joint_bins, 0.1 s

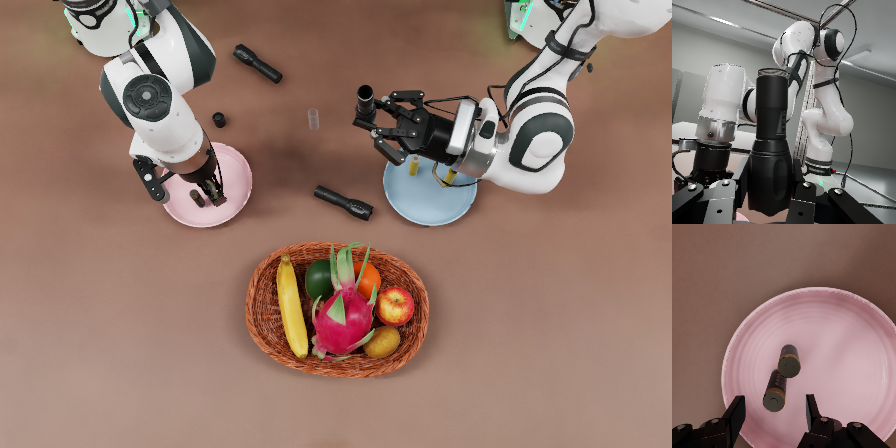R joints 21 16 11 -132 -3 148 91, 436 -238 69, -2 0 -100, -83 -55 1, 56. L joints -4 28 -20 -128 -97 89 144, 384 68 274, -25 -94 24, -94 30 17, 38. Camera 856 33 1050, -33 -2 -94, 0 100 -2

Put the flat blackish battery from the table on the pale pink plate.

128 128 128 128 128 128 128 164 128 128 128 128 128 128 128 0
